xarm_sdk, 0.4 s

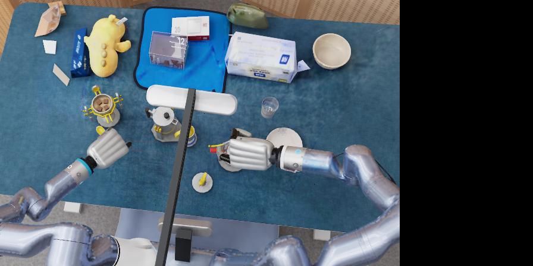R 318 -116 273, 36 7 -93, -21 98 0, 102, tips -21 68 139, -27 162 136, -27 82 75, -44 82 67, -61 88 57. L 320 244 84, -4 -26 -97, 67 -72 16, 12, tips 28 97 107, 58 116 132, 54 83 87, 90 89 99, 80 91 59. Camera -82 -48 1505, 32 3 -95, 11 -99 0
right.set_servo_cartesian([318.4, -116.4, 272.7, -179.7, 21.5, -167.9])
right.set_gripper_position(815)
right.move_thumb(-21.5, 68.5, 138.8)
right.move_index(-26.8, 162.4, 136.3)
right.move_middle(-27.0, 81.7, 74.6)
right.move_ring(-44.1, 82.4, 67.5)
right.move_little(-60.5, 87.9, 56.7)
left.set_servo_cartesian([319.8, 244.1, 84.0, 170.4, 11.6, 41.2])
left.set_gripper_position(99)
left.move_thumb(28.1, 97.1, 107.2)
left.move_index(58.3, 116.4, 131.6)
left.move_middle(54.2, 82.8, 86.8)
left.move_ring(90.1, 89.1, 99.4)
left.move_little(80.3, 90.8, 58.9)

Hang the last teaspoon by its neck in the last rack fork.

right.set_servo_cartesian([318.4, -116.4, 272.8, -179.7, 21.5, -168.0])
right.set_gripper_position(836)
right.move_thumb(-21.4, 69.2, 138.5)
right.move_index(-27.0, 161.7, 136.5)
left.set_servo_cartesian([347.0, 242.0, 90.1, 172.0, -4.8, 43.5])
left.set_gripper_position(0)
left.move_thumb(28.2, 97.1, 107.4)
left.move_middle(54.2, 82.8, 86.7)
